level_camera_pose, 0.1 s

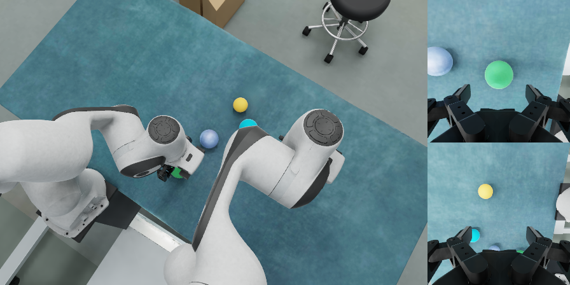R 184 949 207, -1 100 1, -54 1 -84, 85. L -109 1157 263, 0 100 0, -52 0 -85, 85. Camera 1264, 0 96 27, 100 0 0
R546737302499600501446501416085 L473789316500600500448500415085

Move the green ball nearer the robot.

L474791315500600500448500415085
